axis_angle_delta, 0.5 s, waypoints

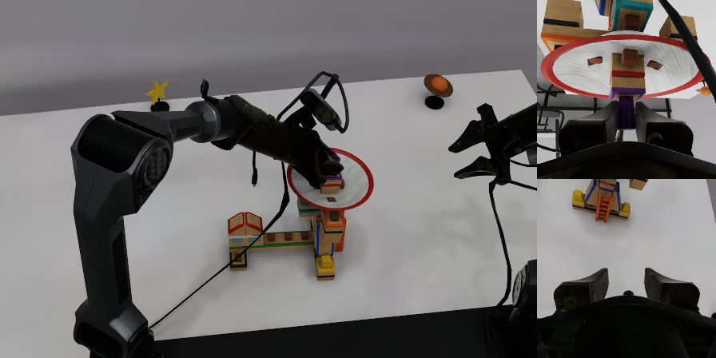R 297 -274 199, 26 59 -77, 95 -2 30, 43. L 289 -43 229, 15 -74 -66, 98 18 3, 17. Camera -489 151 1047, 68 -7 -73, -11 -99 0

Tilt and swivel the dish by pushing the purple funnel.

right position: 0.0 0.0 0.0; rotation: 0.20 0.92 -0.34 0.2; gripper: 4.3
left position: 0.3 -2.2 -0.1; rotation: 1.00 -0.02 0.05 12.8; gripper: 0.0
